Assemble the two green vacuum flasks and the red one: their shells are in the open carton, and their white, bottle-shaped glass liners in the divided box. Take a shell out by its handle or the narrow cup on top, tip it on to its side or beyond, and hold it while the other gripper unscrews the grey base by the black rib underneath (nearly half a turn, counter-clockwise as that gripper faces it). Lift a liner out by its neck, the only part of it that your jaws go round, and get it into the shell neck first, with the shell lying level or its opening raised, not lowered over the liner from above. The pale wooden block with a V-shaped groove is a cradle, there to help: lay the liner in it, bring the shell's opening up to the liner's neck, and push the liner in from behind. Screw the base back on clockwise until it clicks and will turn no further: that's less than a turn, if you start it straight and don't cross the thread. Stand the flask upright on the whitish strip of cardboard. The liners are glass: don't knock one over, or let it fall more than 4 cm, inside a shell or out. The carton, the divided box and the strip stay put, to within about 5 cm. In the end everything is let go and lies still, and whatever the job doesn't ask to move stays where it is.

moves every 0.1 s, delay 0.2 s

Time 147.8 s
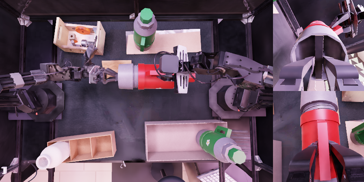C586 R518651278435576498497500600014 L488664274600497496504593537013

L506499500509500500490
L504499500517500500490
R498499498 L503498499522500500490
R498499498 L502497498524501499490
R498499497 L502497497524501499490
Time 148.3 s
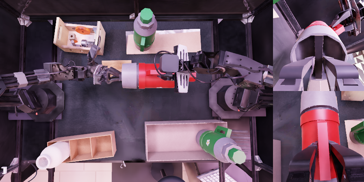C586 R519651279436577499498499600014 L490665275600499497502586551013

R498498497 L502495498524501499490
R498499497 L502495498524500499490
R498499497 L502495498524501499490
R498499497 L502496497524501499490
R499498497 L502495497524501498490
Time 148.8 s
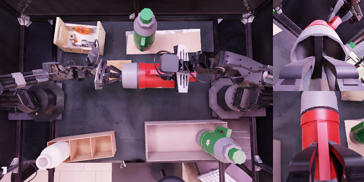C586 R518651279436577499498499600014 L491666276600501497502560580013

R499499497 L502496497524501499490
R499499497 L501495497524500499490
R499499497 L501495497524501499490
R499499497 L500495497523501498490
R499500498 L500495498523501498490
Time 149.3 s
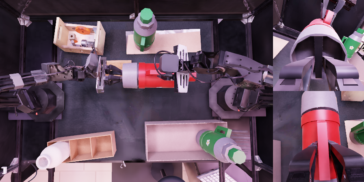C586 R518651278435576499498500600014 L491666276600503497502530595013

L500495498523500499490
L500495498522500499490
L500495498522500499490
L500495498522500498490
L500495498522500498490
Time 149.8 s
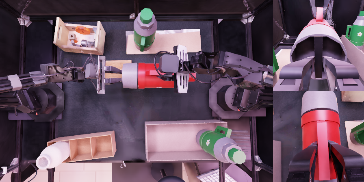C586 R518650278435576499497500600014 L491666276600505498502495600013

L500495498522500499490
L500495496522500499490
L500495497522500499490
L500496497522500499490
L500495496522501498490
